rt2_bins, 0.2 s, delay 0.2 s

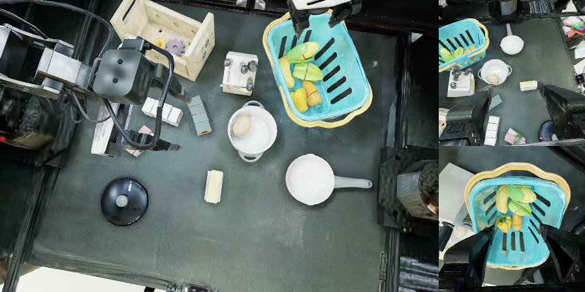R 275 -143 178, -1 0 -100, 47 -88 0, 67. L -2 71 292, 0 -77 -64, -100 1 0, 67. Camera -107 -10 699, 19 4 -98, 17 -98 0

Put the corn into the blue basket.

1 128 128 128 128 128 128 0 128 128 128 128 128 128 2
